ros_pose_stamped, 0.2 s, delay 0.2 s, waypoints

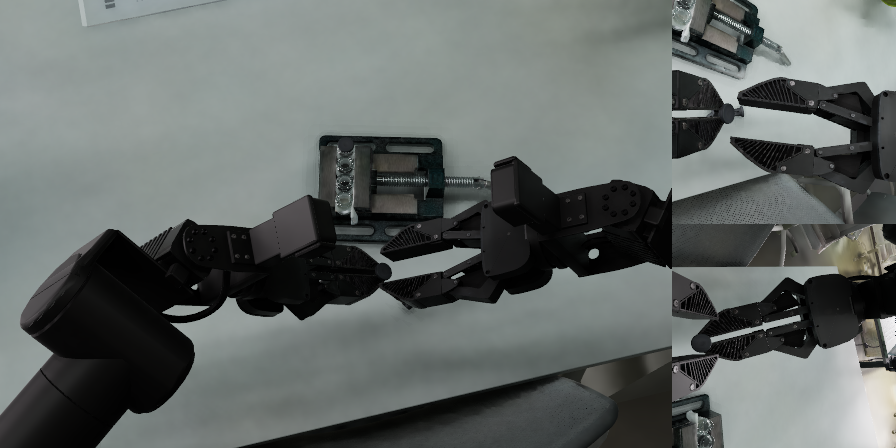R 412 -53 157, 16 81 -56, 96 -26 -12, 34. L 414 -26 130, -3 -74 -67, -100 3 0, 8. Camera 158 66 1095, 31 -7 -95, -22 -97 0
right_pose: {position: {x: 0.4122, y: -0.0531, z: 0.1574}, orientation: {x: -0.719, y: -0.513, z: -0.340, w: 0.324}}
right_gripper: {position: 0.0336}
left_pose: {position: {x: 0.4139, y: -0.0262, z: 0.1305}, orientation: {x: 0.636, y: -0.657, z: 0.281, w: 0.291}}
left_gripper: {position: 0.0080}

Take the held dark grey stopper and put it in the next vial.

right_pose: {position: {x: 0.4122, y: -0.0485, z: 0.1494}, orientation: {x: -0.719, y: -0.512, z: -0.340, w: 0.324}}
right_gripper: {position: 0.0342}
left_pose: {position: {x: 0.4137, y: -0.0266, z: 0.1305}, orientation: {x: 0.635, y: -0.657, z: 0.282, w: 0.292}}
left_gripper: {position: 0.0000}
